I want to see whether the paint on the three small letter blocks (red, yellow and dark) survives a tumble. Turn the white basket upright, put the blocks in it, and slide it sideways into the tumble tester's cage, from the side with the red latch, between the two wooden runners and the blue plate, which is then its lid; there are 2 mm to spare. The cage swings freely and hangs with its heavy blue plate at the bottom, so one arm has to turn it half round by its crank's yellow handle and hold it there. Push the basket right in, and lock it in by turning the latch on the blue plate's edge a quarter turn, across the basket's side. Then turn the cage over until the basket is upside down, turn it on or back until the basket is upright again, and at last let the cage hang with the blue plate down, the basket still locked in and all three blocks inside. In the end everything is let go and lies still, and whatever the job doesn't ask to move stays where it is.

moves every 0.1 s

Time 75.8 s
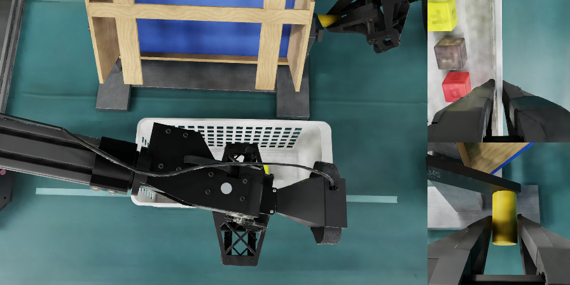C573 R548647348424565502506503600019 L509650268505600505497505400003

R500465513503500501490 L495494504500499504497
R500461508504500501490 L493482506500500503497
R499460501503500501490 L492471507499500502498
R499461494503500502490 L489464510497499501498
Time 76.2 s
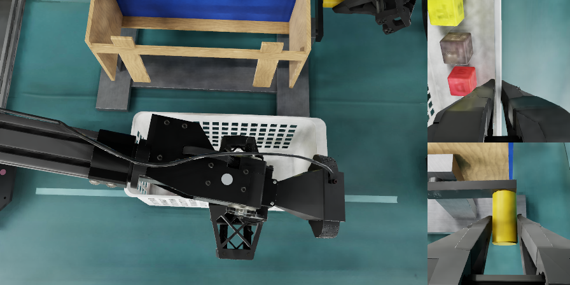C573 R548637350425566503506501600019 L505647270499600505496505400002

R499464488 L487459512495500499499
R498468482 L486456517494500497499
R498473479 L484460518494500497499
R498482483 L487473513496500498499
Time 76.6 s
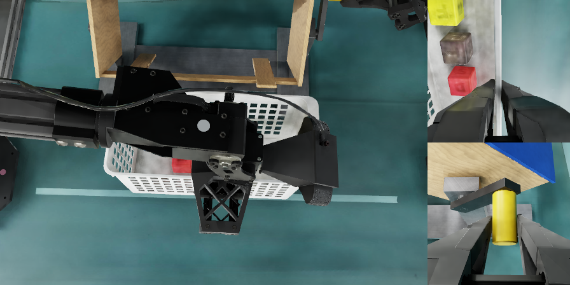C573 R548628345424565504506501600019 L501636276500600498496498400002

R498487483 L488478510497500498499
R498490483 L487479508497500498499
R498491482 L488478508497500498499
R498493484 L490480508497500499499
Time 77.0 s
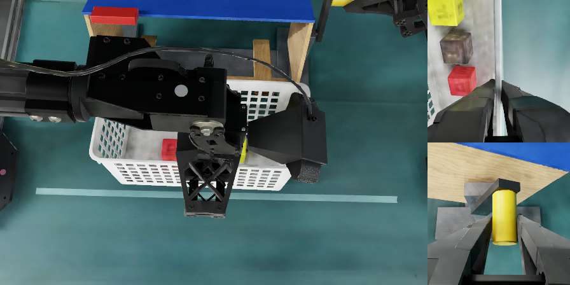C573 R548625341424565505506500600019 L497631279500600495496495400002

R499495489 L493485505
R498496491 L494487503498501498499
R498497492 L494488502
R498498491 L494486503
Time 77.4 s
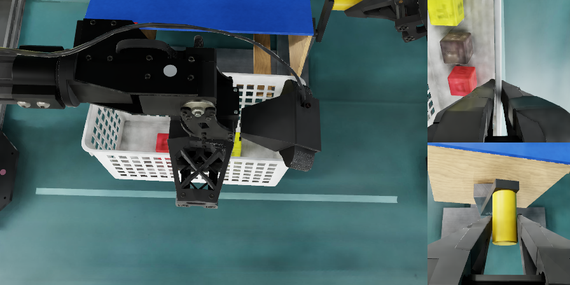C573 R547624339424565505506500600019 L495629280500600493495493400002

R499499491 L494487503498500499499
R498499491 L494487504
R499500492 L495488504
R499500493 L496489502
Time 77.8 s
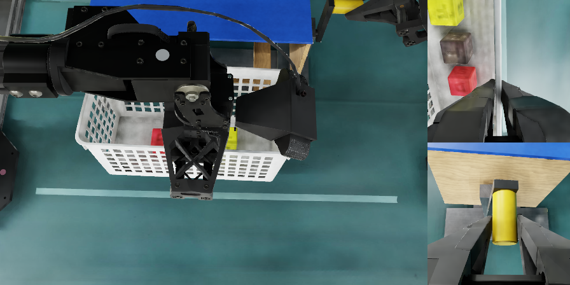C573 R547624337424565505506499600019 L494627282499600492496492400002

R499500495 L498491500
R499500496 L498493498
R498500496 L499493498
R499500496 L499493498
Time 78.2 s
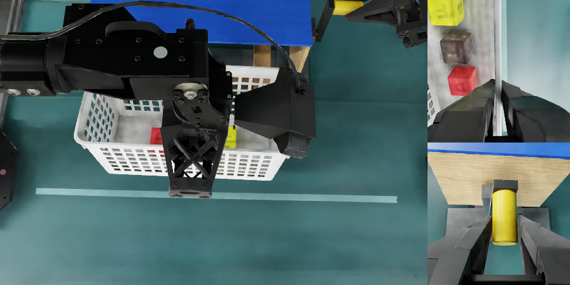C573 R547624337424564505506499600019 L494626282500600492496492400002

R499500497 L499493499
R499501498 L499494499
L499497499
hold
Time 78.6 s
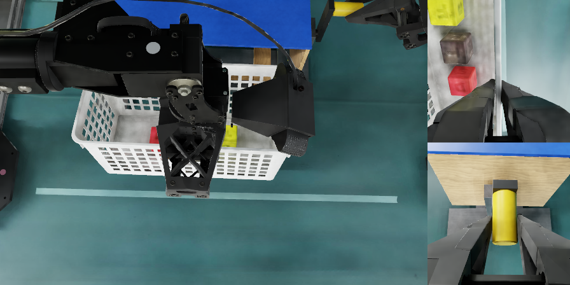C573 R547624336424564505506499600019 L494625282501600492496492400002

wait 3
L500500502
L501501504501500499499
L501501508502500499499
L501500511503500499499
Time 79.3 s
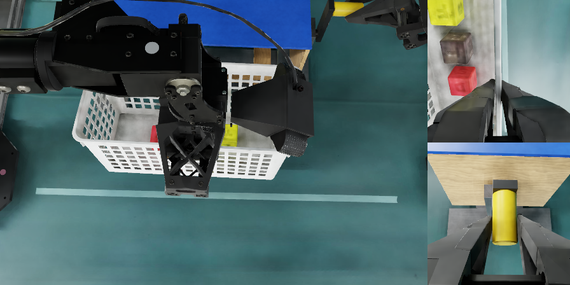C573 R547624336424564505506499600019 L494625283501600493495493400002

L501501511503499500499
L501500511503499499499
L501500510
L501500510
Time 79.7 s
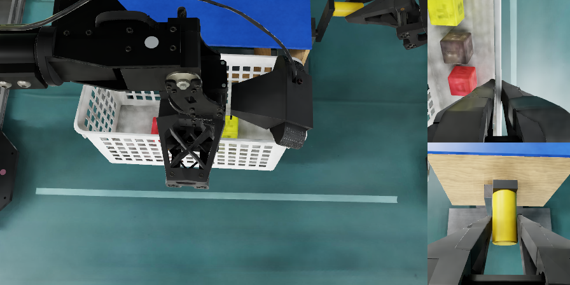C573 R547624336424564505506499600019 L494625286502600495495495400002

L501498509
L501495508
L501494506503499500499
L502492505506499499499
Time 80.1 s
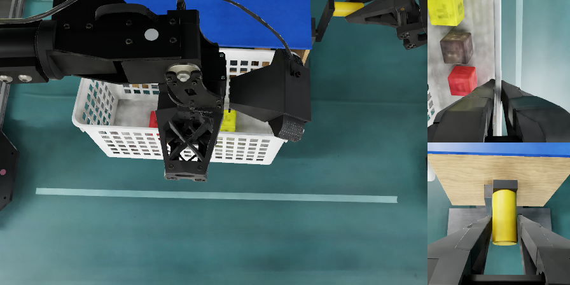C573 R547624336424564505506499600019 L493625288501600497495497400002

L503493504507499499499
L504494503507499498499
L504495502506499498499
L504497504506499498499
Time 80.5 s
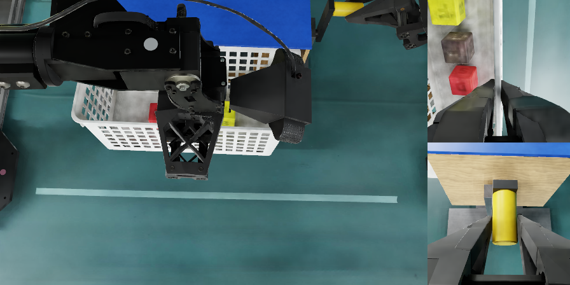C573 R547624336424564505506499600019 L493625290501600504496504400002

L504498506505499498499
L504498510505499498499
L503499511505499499499
L503500512505499499499
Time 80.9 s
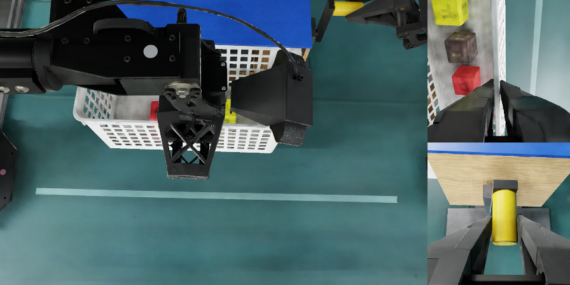C573 R547624336424564505506499600019 L494624291502600507496508400002

L502501512504499499499
L502504511505499499499
L501506511506499499499
L500508510507499500499
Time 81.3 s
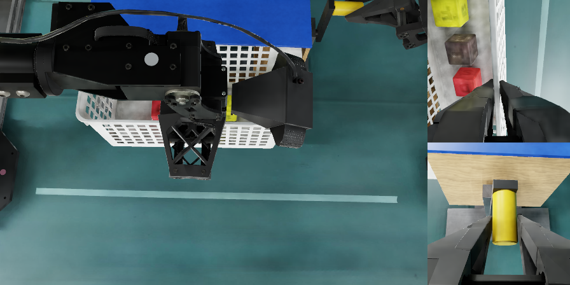C573 R547624336424564506506499600019 L494626292503599511496511401002

L500508510507499500499
L500505509506499500499
L500503509504499500499
L500501508
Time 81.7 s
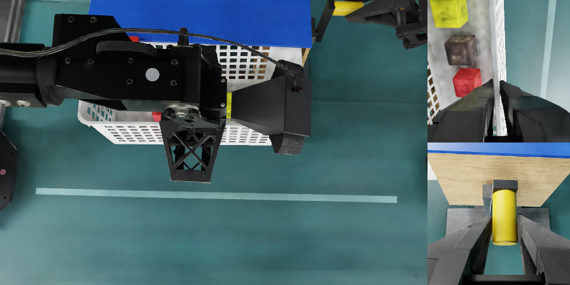C573 R547624336424564506506499600019 L494627292503599515496515401002

L499501508
L499501508
L499501509
L499500508
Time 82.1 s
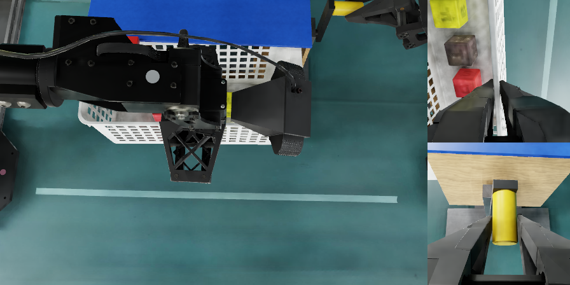C573 R547624336424564506506499600019 L495627292504599515495515401002

L499500507
L499501507
L499500507
L499500506
L499500506
L499500506
L499500506
L499500506
L499500506
L499500505
L499501505
L499501505
L499500505
L500499504
L499500505
L499498504499500501499
L500497502497500501499
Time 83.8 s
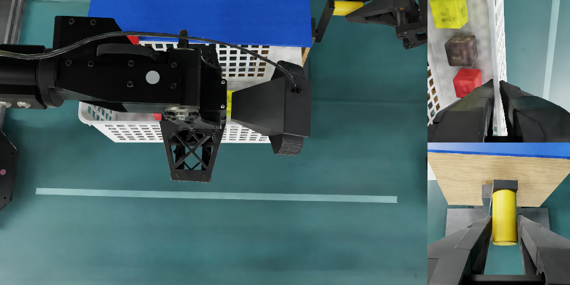C573 R547624336424564506506499600019 L495627293504599516495516401002

L500495500496501502499
L500494499495502502498
L501496500496501501498
L502498502
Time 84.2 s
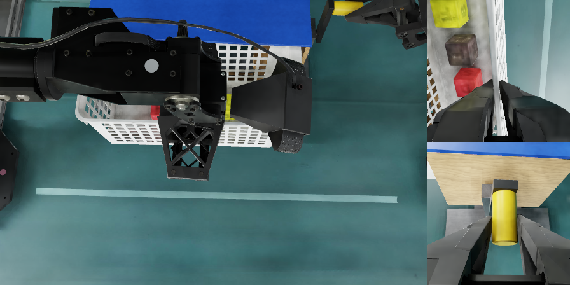C573 R547624336424564506506499600019 L494626292502599512493512401002

L502499501
L502500502
L502500502
L502500501
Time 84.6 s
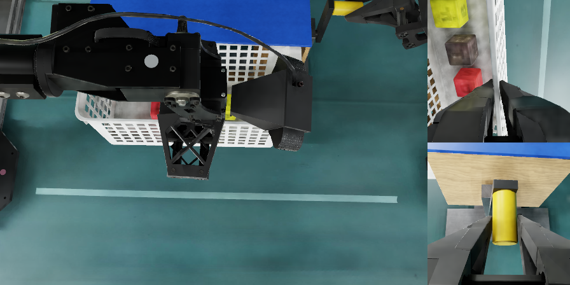C573 R547624336424564506506499600019 L494625292502599511494511401002

L502501501
L501501501
L501502501
hold
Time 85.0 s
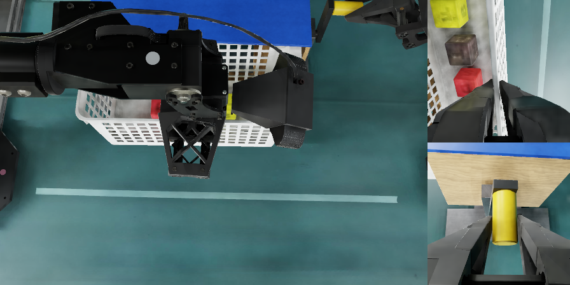C573 R547624336424564506506499600019 L494625292502599511494511401002

hold
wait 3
L501499502501501500498
L502498503502502501498
L502499507
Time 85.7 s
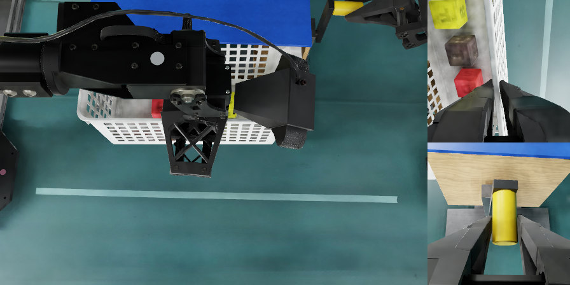C573 R547624336424564506506499600019 L495626293501599511493511401003

L501498510
L501498515
L500499521502499500498
L500499526
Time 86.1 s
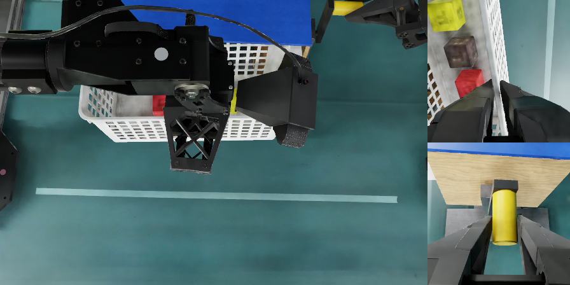C573 R547624336424564506507499600019 L495626294501599511490511401003

L500500532502498500498
L500500536502497499498
L499501539503496500497
L500501542503495499497
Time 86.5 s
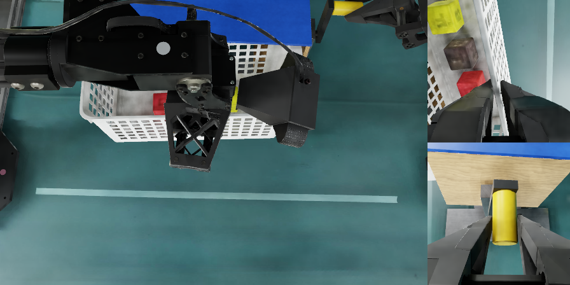C573 R547624336424564506507500600019 L496626295502599510487510401004

L499501544504494499497
L497502543504494500496
L496502543504494501496
L495502544504494501496
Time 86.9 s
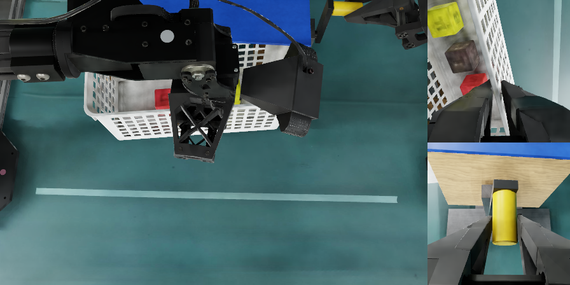C573 R547624336423564505507500600019 L497626298503599510487511401005

L494502544504493501496
L493502539503495501495
L494501530502497500496
L500501507
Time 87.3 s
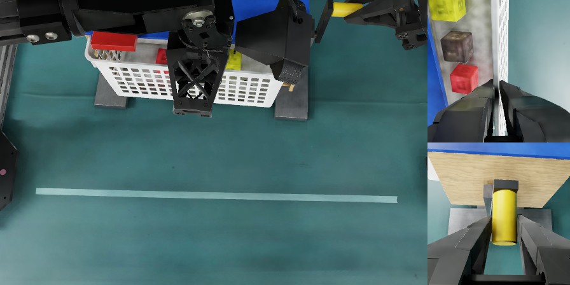C573 R547624336423564505506500600019 L495626312501599514491514401002

L503501492
L502501489
L502500489
L502499489
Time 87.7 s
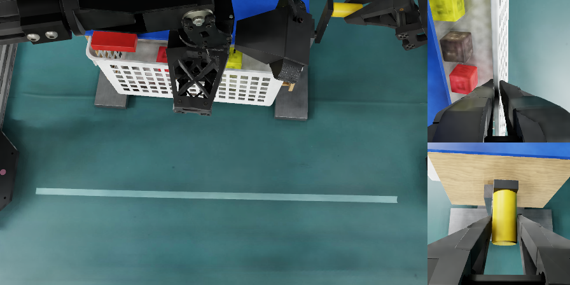C573 R547624336423564504506501600019 L495627312501599514491514401002

L502499489
L501499490
L501498492
L501498493
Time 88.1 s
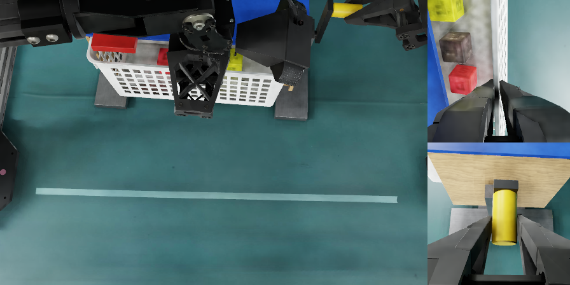C573 R547624335423564504506501600019 L495627312501599514491514401002

R501500502 L501498493
R501500503 L500499495
R501500503 L500498497
R501500503 L500498498
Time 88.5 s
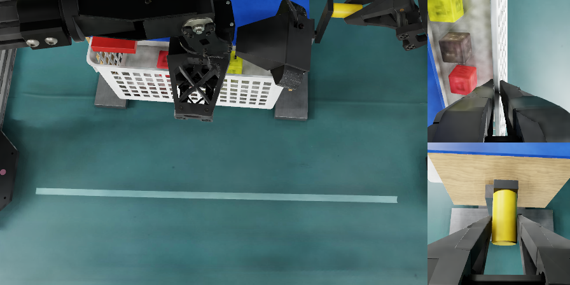C573 R547624335423564504506501600019 L495627311501599514491514401002

R501500503 L500498499
R501500503 L500498499
R501500503
R501500503
R501500503 L500498499
R501500503
R501500503
R501500503 L500499500501500500529
R501500503 L501499499501500500529
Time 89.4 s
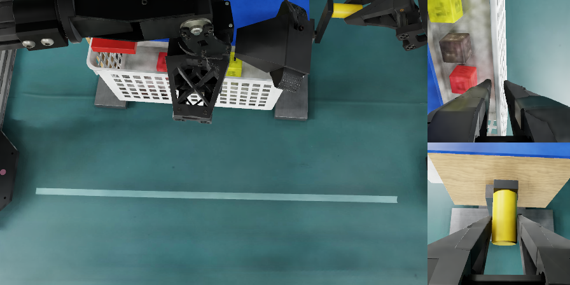C573 R547624335423564504506501600019 L495626309502599514489514402018

R501500503 L500502502500499500520
R501500503 L499504507
R501500503 L499504508500497501500
R501500504 L499504507
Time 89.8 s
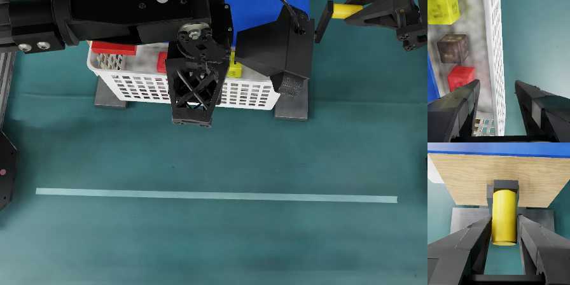C573 R547624335423564503505501600019 L496626309503599514489514402029

R501500504 L499504505
R501500504 L500489501504499501500
R501500504 L500474499508499501500
R501500504 L501472486514499499495
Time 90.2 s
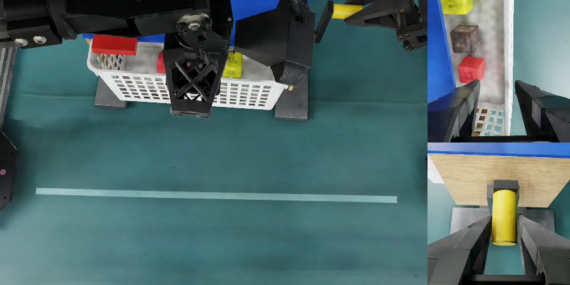C573 R547624335423564503505501600019 L495621311501598520492520402029

R501500504 L501477472519500498495
R501500504 L500492468522502497491
R501500504 L498504472522502497493
R501500504 L495521487523501498490
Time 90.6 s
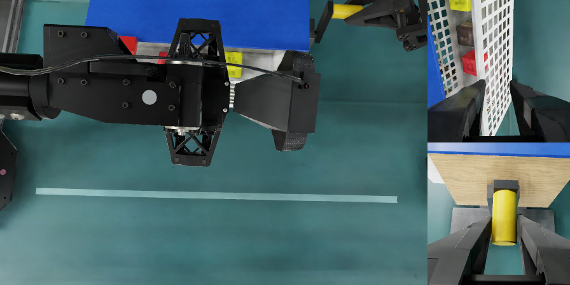C573 R547624335423564503505501600019 L495620302504590544493544411018

R501500504 L494530497523500498493
R501500504 L494535503523500498492
R501500504 L495537503523501498495
R501500504 L496540503523501500495
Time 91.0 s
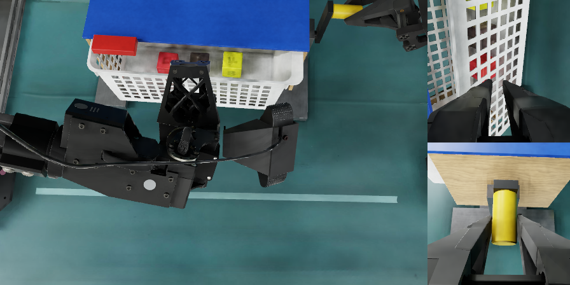C573 R547624335423564503505501600019 L493631304506575566498566425007

R501500504 L496542503523501501500
R501500504 L500530513517502501495
R501500504 L503519522510502502500
R501500504 L503510529505501501500
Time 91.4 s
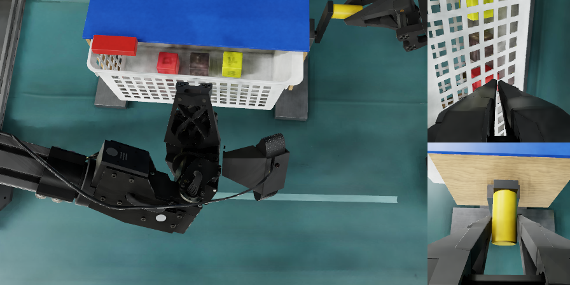C573 R547624335423564503505501600019 L495639309508563578498578437000

R501500504 L501507535
R501500504 L499506535
R501500504 L499505532
R501500504 L498505527
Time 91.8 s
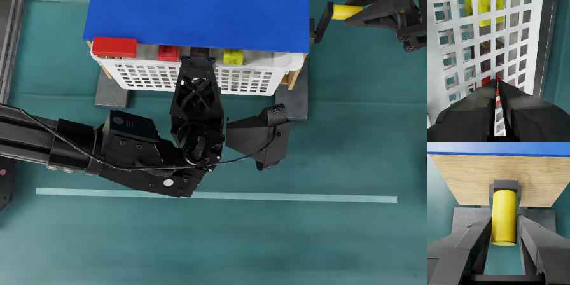C573 R547624335423564503504501600019 L496640318509562578498578438000

R501500505 L497504523
R501500505 L497504520
R501500505 L496505519
R501500505 L496504518
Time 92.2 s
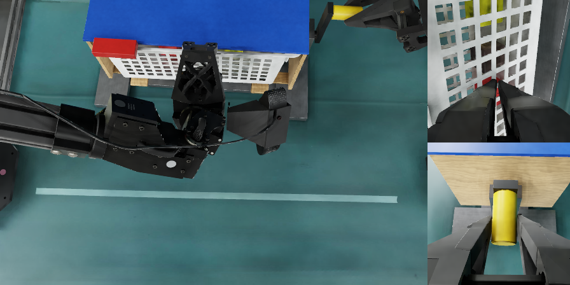C573 R547624334423564503504501600019 L496640323509562578498579438000

R502500506 L496505514
R502500506 L496504514
R502500506 L496505514
R501501506 L496505513
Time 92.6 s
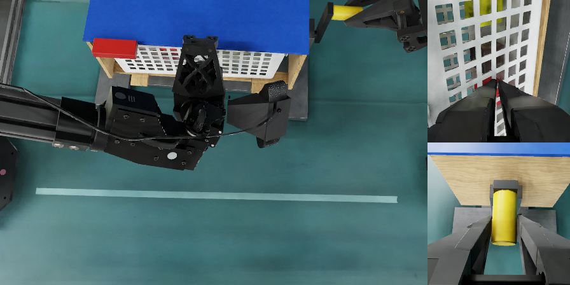C573 R547624334423564503504501600019 L496640325509562578498579438000

R502500506 L496505514501499503500
R502500506 L496505516501499503500
R501500505 L495505515501498502500
R502500506 L495504515501498502500
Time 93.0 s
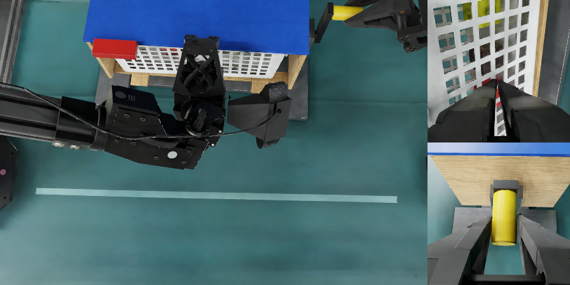C573 R547624334423564502504501600019 L497640325509562578496578438000

R502500506 L495504515501497502500
R501500506 L495504514501497501500
R502501506 L495504515501497501500
R501500506 L495504515501497502500
R502501506 L495504514501497502500
R501500506 L495503514501497501500
R501500506 L495503514502497501500
R502500507 L495503514502497501500
R502500507 L495503514501497501500
R502500507 L495503514501497501500
R501500506 L495503514501497501500
R501500506 L487501501505497501500
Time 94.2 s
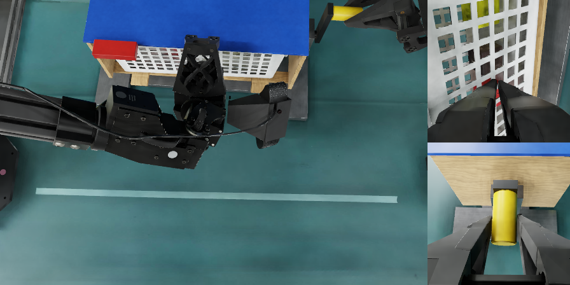C573 R547624334423564502504501600019 L496640326509562578496579438000

R502500507 L479498489508497501500
R502500507 L482498489507498501500
R502500507 L482490479508501500500
R501500507 L478484472510502499500
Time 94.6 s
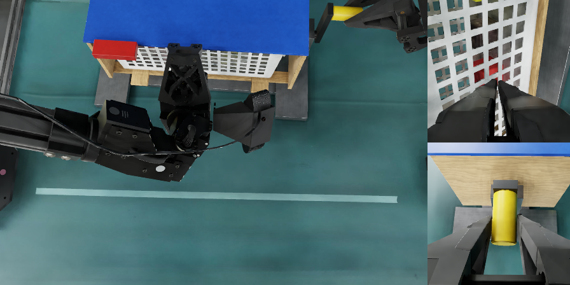C573 R547624334423564502504501600019 L489640324505555583498584445000

R501500507 L473481466511502499500
R501500507 L464472471513502499500
R501500507 L454464479515502498500
R501500507 L448459486517502498500
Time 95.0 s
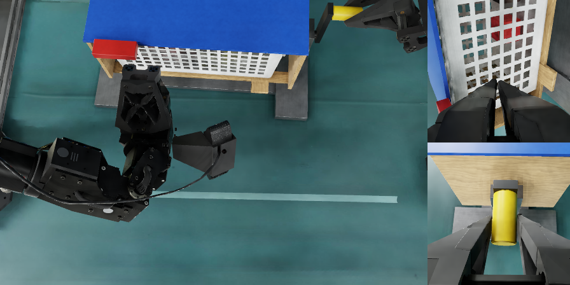C573 R547624334423564503504501600019 L476631317506542591498591458000

R501500507 L447459488517502499500
R501500507 L455459495515502500500
R501500507 L463459501514502499500
R502500507 L479468509511501500500
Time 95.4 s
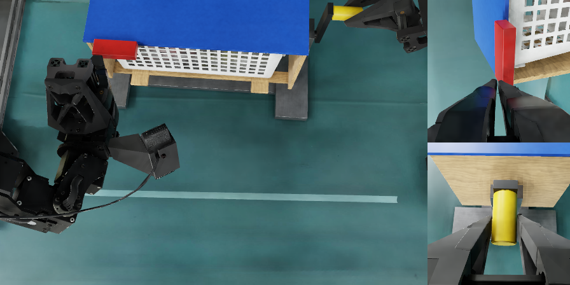C573 R547624334423564503504501600019 L461616317507527596500596473000

R501500507 L492476512508501500500
R502500507 L502492512504502501500
R501500507 L505505512
R501500507 L503517506
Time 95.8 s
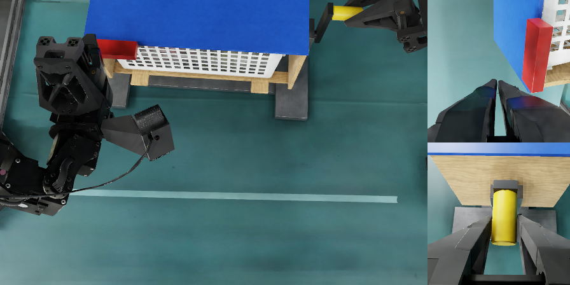C573 R547624334423564503504501600019 L461613322507523597501597477000

R502500507 L501524501
R501500507 L501528498
R501500507 L502529497
R501500507 L506528497
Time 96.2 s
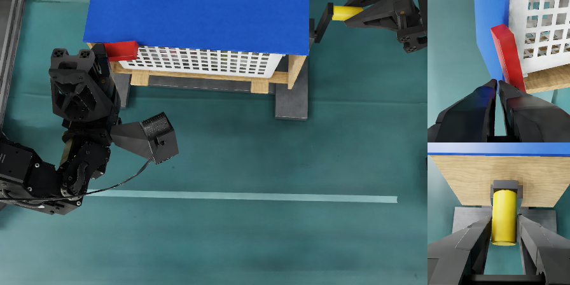C573 R547624334423564503504501600019 L462621322508523597501597477000

R502500507 L508526497
R501500507 L507519498
R501500506 L508514498
R501500507 L510511498
